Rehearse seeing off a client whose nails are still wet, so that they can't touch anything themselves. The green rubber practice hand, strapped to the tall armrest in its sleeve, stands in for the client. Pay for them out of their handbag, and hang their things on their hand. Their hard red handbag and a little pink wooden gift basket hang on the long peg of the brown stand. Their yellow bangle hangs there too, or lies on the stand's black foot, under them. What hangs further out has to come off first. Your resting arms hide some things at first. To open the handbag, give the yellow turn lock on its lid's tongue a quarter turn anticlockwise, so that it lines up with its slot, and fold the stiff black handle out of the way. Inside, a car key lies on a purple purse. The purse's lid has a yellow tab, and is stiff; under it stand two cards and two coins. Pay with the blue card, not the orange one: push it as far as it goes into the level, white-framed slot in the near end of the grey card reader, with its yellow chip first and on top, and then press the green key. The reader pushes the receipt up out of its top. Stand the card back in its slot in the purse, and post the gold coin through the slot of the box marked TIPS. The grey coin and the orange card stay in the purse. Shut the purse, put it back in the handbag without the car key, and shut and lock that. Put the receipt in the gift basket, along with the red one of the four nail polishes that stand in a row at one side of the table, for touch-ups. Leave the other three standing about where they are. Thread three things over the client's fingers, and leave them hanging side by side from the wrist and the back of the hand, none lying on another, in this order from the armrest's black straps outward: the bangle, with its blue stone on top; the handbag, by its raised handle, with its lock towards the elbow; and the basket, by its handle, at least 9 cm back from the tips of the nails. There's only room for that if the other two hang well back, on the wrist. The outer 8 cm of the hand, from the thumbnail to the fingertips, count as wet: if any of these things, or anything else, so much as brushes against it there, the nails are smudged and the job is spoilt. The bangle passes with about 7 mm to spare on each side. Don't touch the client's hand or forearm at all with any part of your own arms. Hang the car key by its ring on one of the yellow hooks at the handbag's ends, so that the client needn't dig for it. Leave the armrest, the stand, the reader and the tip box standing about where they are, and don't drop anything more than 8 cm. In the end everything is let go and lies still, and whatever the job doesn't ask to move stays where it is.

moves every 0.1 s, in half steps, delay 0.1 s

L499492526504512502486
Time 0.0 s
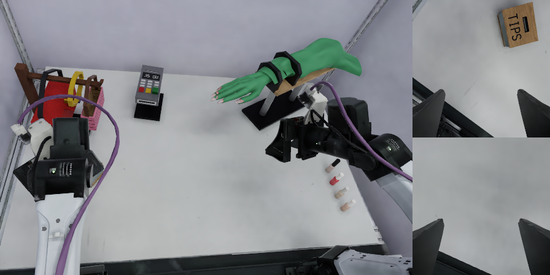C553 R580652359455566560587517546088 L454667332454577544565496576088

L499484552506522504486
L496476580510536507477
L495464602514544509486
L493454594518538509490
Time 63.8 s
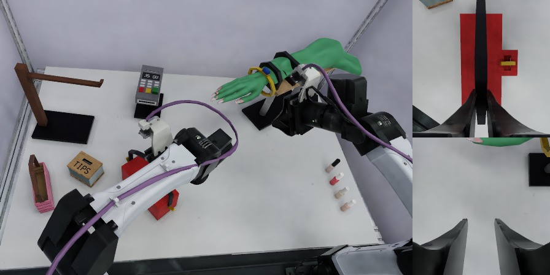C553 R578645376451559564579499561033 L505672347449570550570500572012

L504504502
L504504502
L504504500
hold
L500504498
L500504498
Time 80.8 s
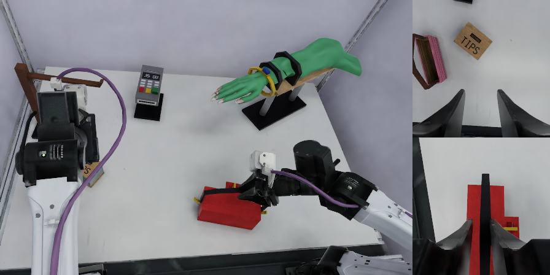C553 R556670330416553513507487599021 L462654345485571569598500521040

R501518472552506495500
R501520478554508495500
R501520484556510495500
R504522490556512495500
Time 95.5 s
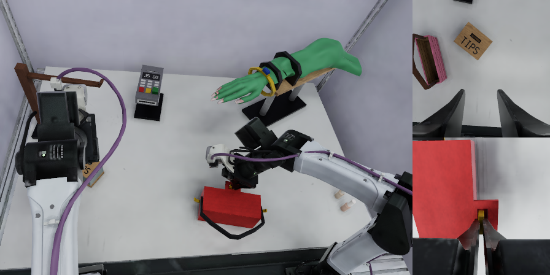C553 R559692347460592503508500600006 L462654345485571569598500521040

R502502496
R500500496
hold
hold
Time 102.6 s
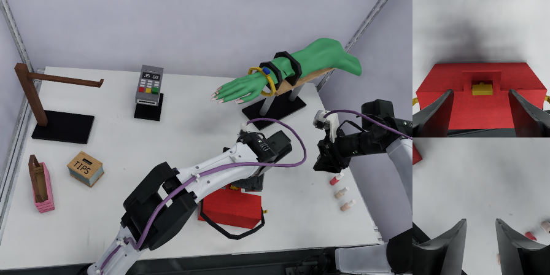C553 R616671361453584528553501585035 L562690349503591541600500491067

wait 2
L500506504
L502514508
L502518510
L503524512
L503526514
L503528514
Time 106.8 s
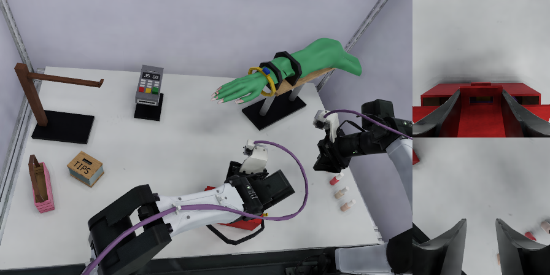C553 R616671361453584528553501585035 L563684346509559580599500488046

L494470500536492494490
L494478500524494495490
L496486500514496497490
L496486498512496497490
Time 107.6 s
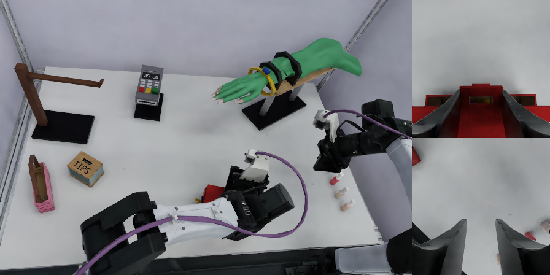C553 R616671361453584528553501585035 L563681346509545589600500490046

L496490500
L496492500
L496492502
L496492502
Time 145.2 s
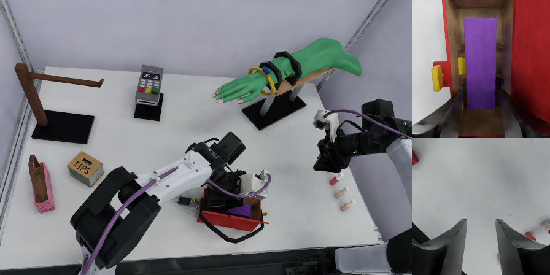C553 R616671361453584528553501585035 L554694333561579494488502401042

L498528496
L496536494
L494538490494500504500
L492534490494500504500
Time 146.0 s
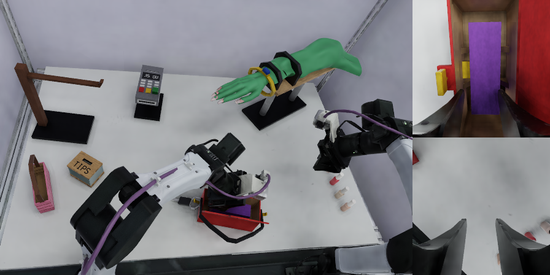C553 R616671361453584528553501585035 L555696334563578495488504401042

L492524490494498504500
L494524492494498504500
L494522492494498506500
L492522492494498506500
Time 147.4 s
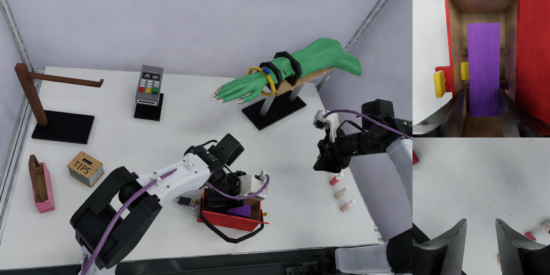C553 R616671361453584528553501585035 L555696334564577495488504401042

L487494487494498508500
L490494491496498508500
L490498494498498508500
L490500496498498506500
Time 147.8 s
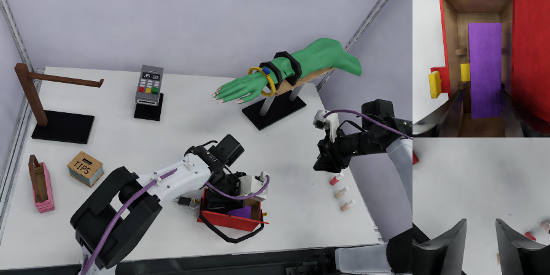C553 R616671361453584528553501585035 L555696333564577493487502401046

L490504498500498506500
L490508498500498506500
L490510498500498506500
L490514498500498506500
L490518500500496506500
L490522500500496506500
L490522500500498508500
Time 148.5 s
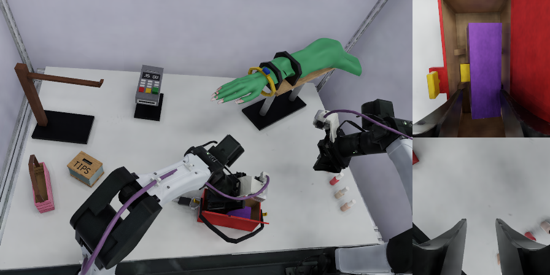C553 R616671361453584528553501585035 L555696332564577493487501401046

L490522502500498508500
L490522502498498508500
L490522500498498508500
L490522500498498508500
L490522500498498508500
L490522502498498508500
L490522502498498508500
L490522502498498508500
L490522500498498508500
L490522500498498508500
L490522500498498508500
L490522500498498508500
L494508500498498508500
L498494498498498508500
L494486500498498508500
L490480502498498508500
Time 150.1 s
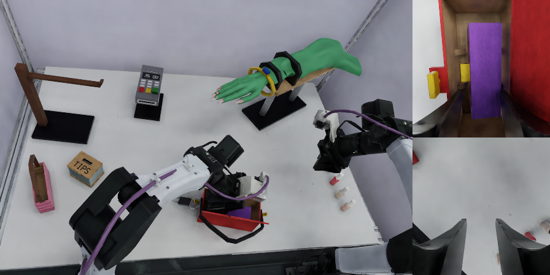C553 R616671361453584528553501585035 L555696332564577493488501401046

L490480504500498508500
L492480506502498506500
L498478510
L501476512
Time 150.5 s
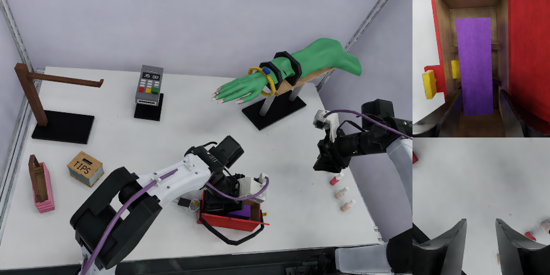C553 R616671361453584528553501585035 L554697331561579491488499401046

L503474512
L503474512
L505476512
L505482512
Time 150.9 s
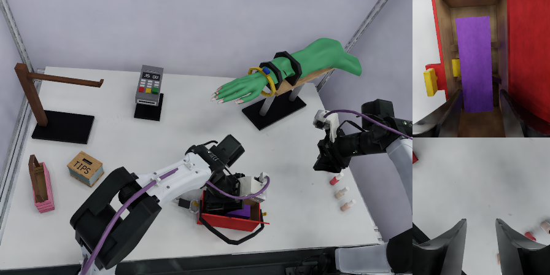C553 R616671361453584528553501585035 L554696331560579492488499401046

L502488508
L502494504
L502496502
L502494502
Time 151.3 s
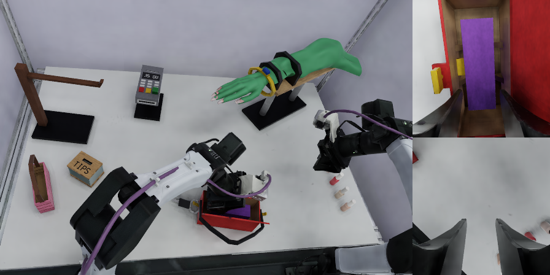C553 R616671361453584528553501585035 L554694332560579493488500401046

L502494502
L502494502
L502496502
L502496502
L502496502
L502496502
L502496502
L502496502
L502504500500500500500
L502510500498500500500
L500516500496500502500
L500522500494500504500
L498528498492500504500
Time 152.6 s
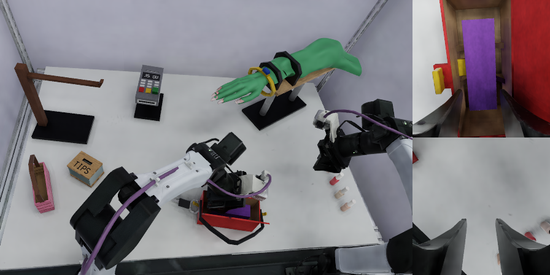C553 R616671361453584528553501585035 L554694332561579493488500401046

L498534496492500506500
L498534496492500506500
L500530496492500506500
L498528496492500506500
L498526496494500504500
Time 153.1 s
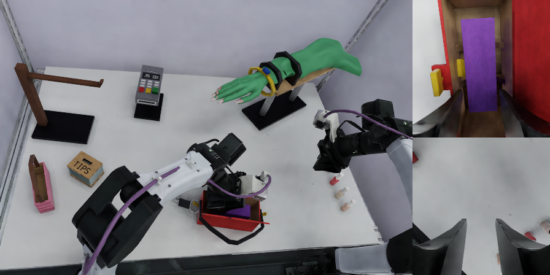C553 R616671361453584528553501585035 L554696332560580492488499401046

L498524498494500504500
L498524498494500504500
L498522498494500504500
L500514498
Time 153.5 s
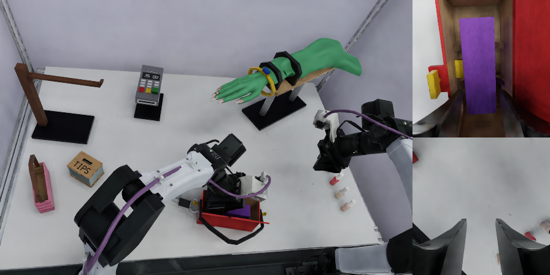C553 R616671361453584528553501585035 L554698332559581491488497401046

L500504498
hold
hold
L500502498500500500460
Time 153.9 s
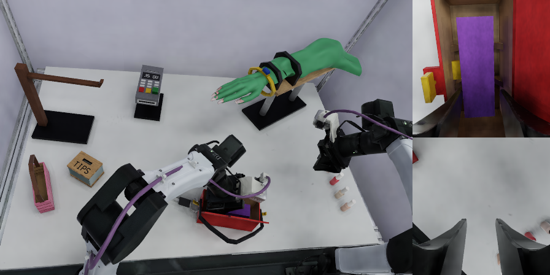C553 R616671361453584528553501585035 L554698332558581490488497401046

L500502498500500500460
L500502498498500500464
L500502500500500500464
L500502500500500500464
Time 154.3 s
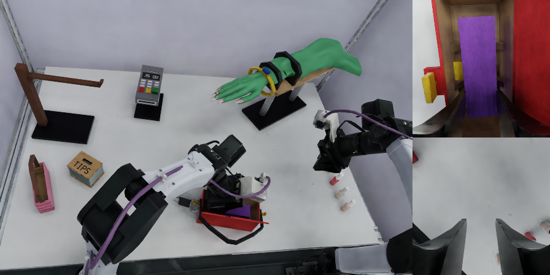C553 R616671361453584528553501585035 L554698332558581490488497401036

L500476498504494496490
L500450498508488492490
L498418498508488492490
L498386500508490492490
L498368498508494494490
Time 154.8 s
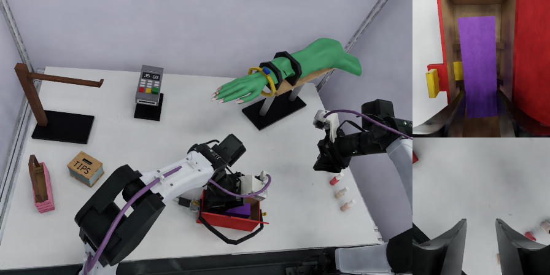C553 R616671361453584528553501585035 L554696332559580493491498400036

L500362498506496494490
L494398492504496496490
L485436485
L483464483
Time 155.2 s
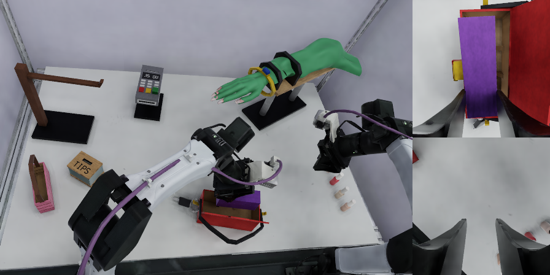C553 R616671361453584528553501585035 L556681334562579496491501400036

L485472487
L492470490
L494468494
L496468496504496496490
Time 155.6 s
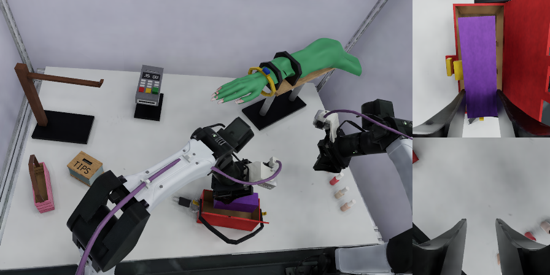C553 R616671361453584528553501585035 L554680333560580494492499400036

L498474498
L500484500
L502496502
L502502502
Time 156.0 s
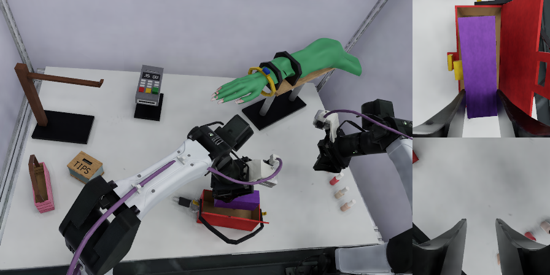C553 R616671361453584528553501585035 L553676332562579497494501400036

L502504502
L502504502
L502504502
L502504502
L502502502
L502502502
L502504500
L502506500
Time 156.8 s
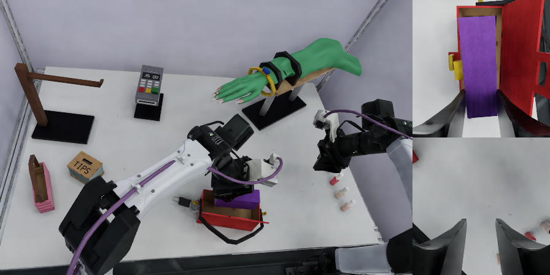C553 R616671361453584528553501585035 L554676332562579497494501400036

L502506500
L502506500
L482482503504498496490
L464458506507496490490
L439452515509490488490
L417452522511486485490
L409464521509486488490
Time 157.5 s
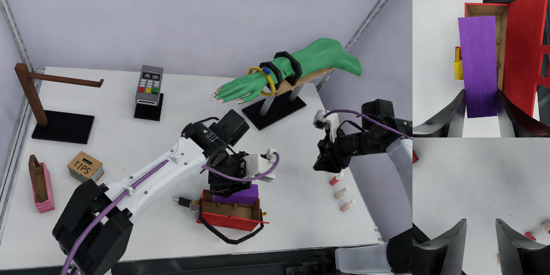C553 R616671361453584528553501585035 L550672335564577503498505400036

L411496518504488494490
L417518520500490498490
L419532520498490500490
L417536520496490502490
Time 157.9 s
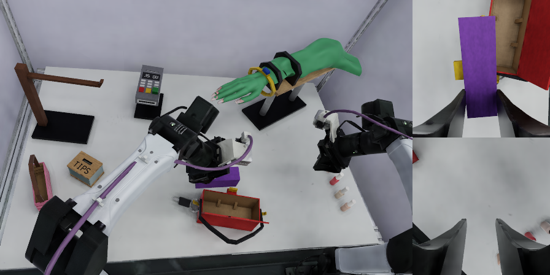C553 R616671361453584528553501585035 L536669341565574514509510401036

L419532518498490502490
L423528516500492500490
R478508495502496504500 L422538510496492500490
R456516492504492508500 L424546506494494500490
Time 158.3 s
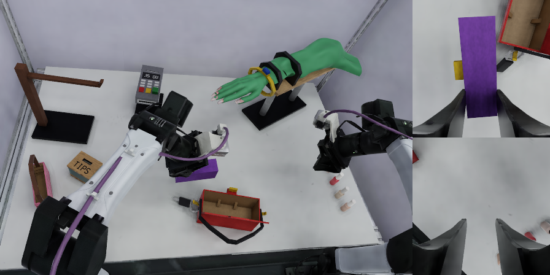C553 R616671361453584528553501585035 L524674347561577519519509402036

R437522491507488512500 L428550504492494500490
R421524490511486517505 L432556501490496500490
R412520496515486521505 L436564499488498501490
R406522497517486523500 L438572497484498501490
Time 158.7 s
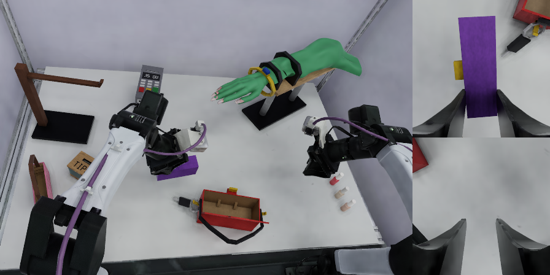C553 R608676358449582525547502588038 L512679351558579523526509404036

R428510504515490519500 L458562492486502501490
R428510510515490523500 L465556490488502499490
R423512514515488525500 L469552487490502496490
R406522509513484527500 L461556490488500497490
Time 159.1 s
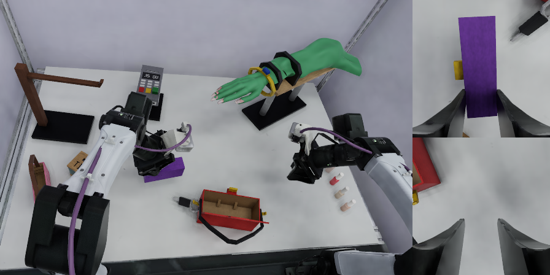C553 R597680357441577525541501591040 L504686353555581521528505404036

R424512506511486523500 L469550489490500496490
R423504516513486525507 L483552487492502494490
R419504522513482527507 L497554482494504494490
R409512519511478529505 L499556484494504494490
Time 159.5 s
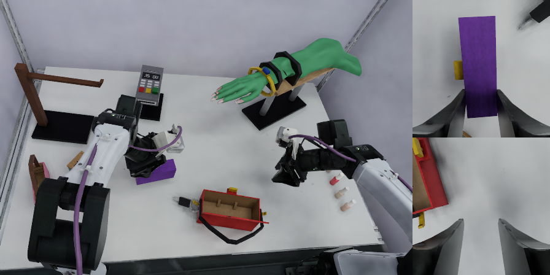C553 R586684358432570523532500595046 L499692353553582520530503405036

R401520523508474532500 L499546486494504494490
R401520531508474532500 L499532488496504494490
R404514537508474534500 L501520486496502494490
R404516537510474534507 L501518484496502494490
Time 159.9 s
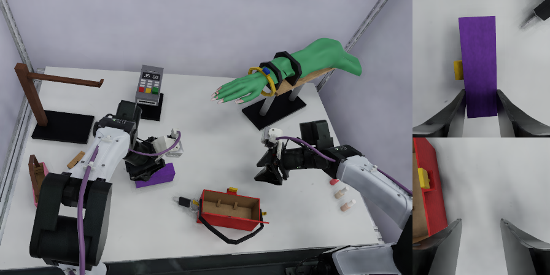C553 R573690361423562514521503598046 L499696354553582520530504405036

R404514535512476533507 L501518482494502492490
R402514535514476533505 L501518480494502494490
R425504526511482527500 L501514482494502494490
R425506520511482527500 L503508488496502494490
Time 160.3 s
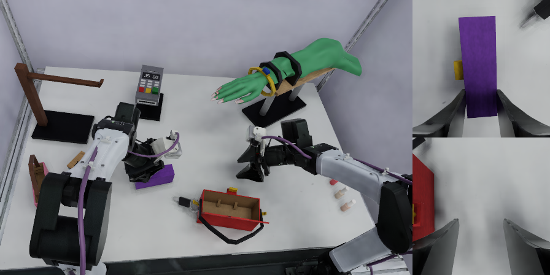C553 R562695365416553508511503599053 L499698352554582518530502405036

R421506516511480527500 L504500494
R407516515511476529500 L502500496
R426512508509480524500
R424504506509480524500
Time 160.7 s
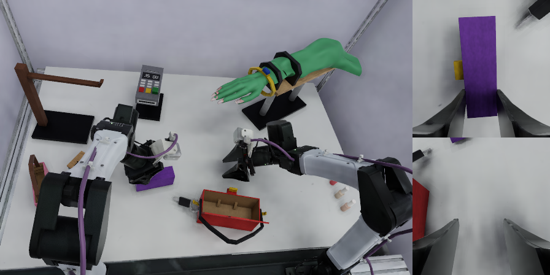C553 R553701367411546501503503600053 L499698352556581517529500404036

R416492506511478525500
R400498501511472527500
R420496500509476522500
R424494494507474520500
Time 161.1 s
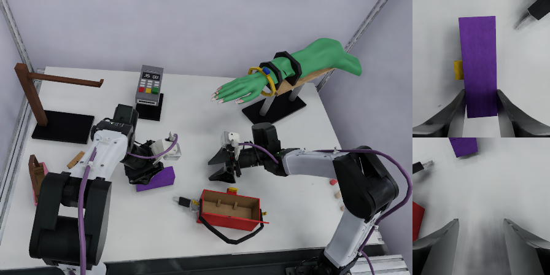C553 R541707366408539491491502600053 L499698351556581517529500404036

R428484496507474520500
R422484496507472520500
R427494488505474516500
R449494486503480512500
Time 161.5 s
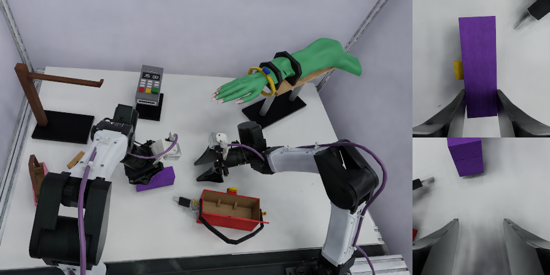C553 R531708365408534482481500598053 L499698351556581517529500404036

R457490488503482512500
R462486492503484512500
R462488494502484510500
R463492490502484510500
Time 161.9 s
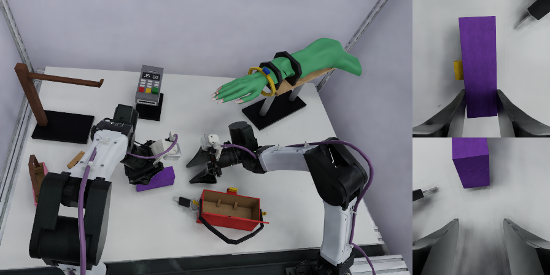C553 R527709364408532477476500597053 L499698351556581517529500404036

R467492490502486508500
R471494487502486508500
R471494489502486506500
R471496489502486506500
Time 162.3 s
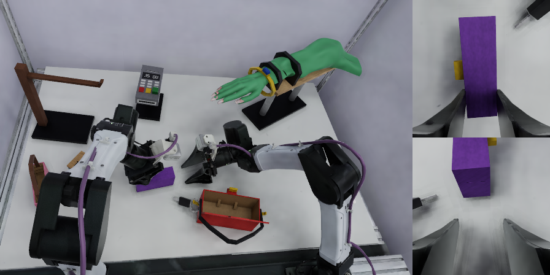C553 R524709363409530473472500596053 L499698351556581517529500404036

R478496491500488506500
R486496491500490504500
R490496491500492504500
R490494493500494504500
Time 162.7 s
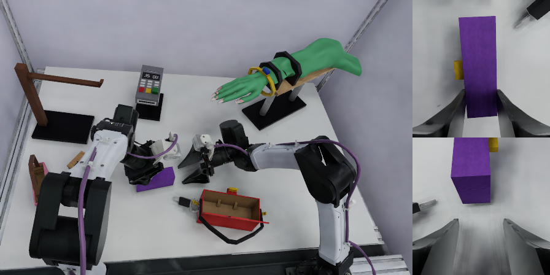C553 R522709363409529471469500595053 L499698351556581517529500404036

R490494494500494504500
R490494494500494504500
R492494494502494504500
R494496496
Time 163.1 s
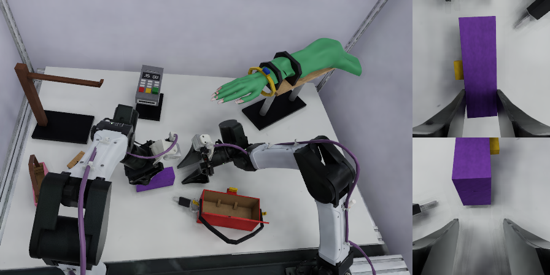C553 R521709363409529469468499595053 L499698351556581517529500404036

R498498496
hold
hold
hold
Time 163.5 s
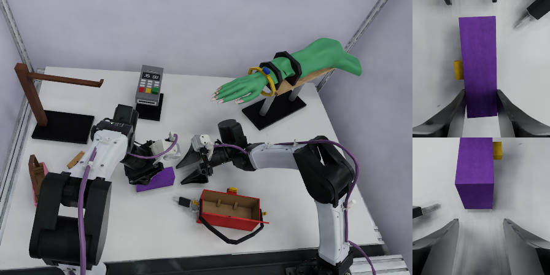C553 R521708362409528468466498594053 L499698351556581517529500404036

R490506494
R480510491
R473512489
R476506495
R478502503502506500500
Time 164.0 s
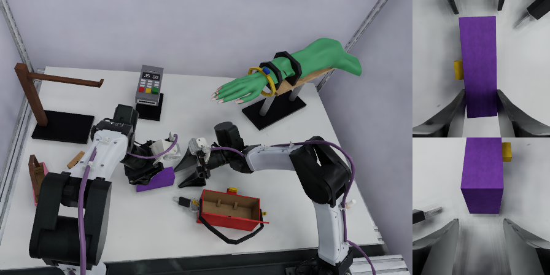C553 R519710359410528465464499593053 L499698351556581517529500404036

R481498511502510500500
R479498511502510500500
R478502509502510500500
R478504509502510500500
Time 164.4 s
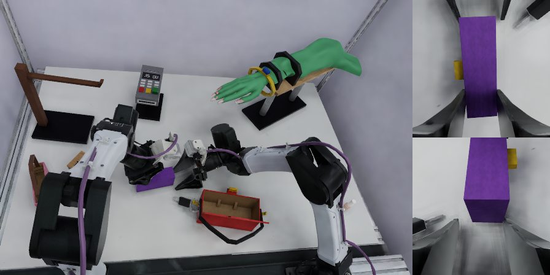C553 R516711357411527465463500593053 L499698351556581517529500404036

R481502511504510500500
R485500515504510500500
R489498515504508500500
R493496516502508500500
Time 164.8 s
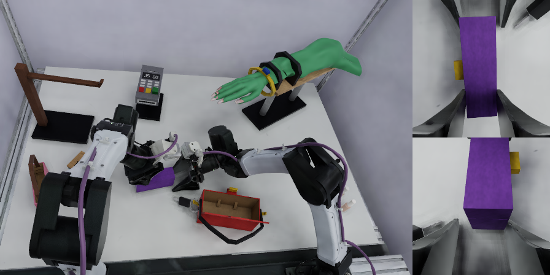C553 R514711357410527465463500593053 L499698351556581517529500404036

R495498516502508500500
R495498516502508500500
R495498516502508500500
R495498514502508500500
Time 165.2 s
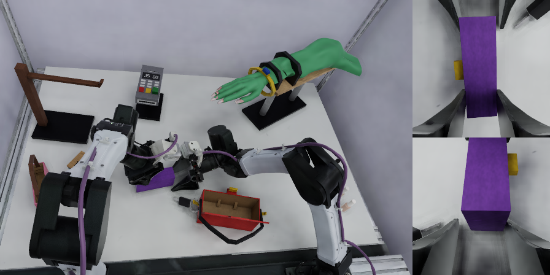C553 R514711357410527466464499593053 L499698351556581517529500404036

R496498510502506500500
R498500508
hold
hold
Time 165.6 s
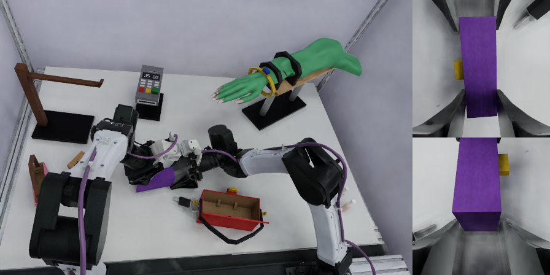C553 R513711359409528469467499594053 L499698351556581517529500404036

hold
hold
R502500498500500500460
R502500498500500500460
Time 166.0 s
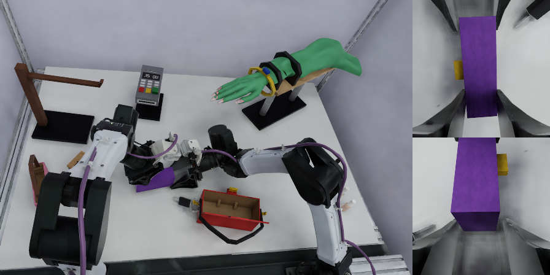C553 R513711359409528469467499594042 L499698351556581517529500404036

R502500498500500500460
R502500500500500500465
R502500500500500500465
R502500500500500500465
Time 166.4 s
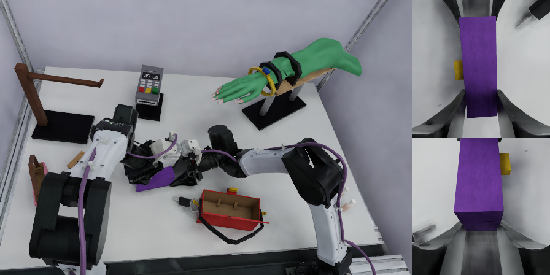C553 R513711359409528469467499594036 L499698352556581517529500404036

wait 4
L502500498500500500516
L502500498500500500516
L502500498498500500516
hold
hold
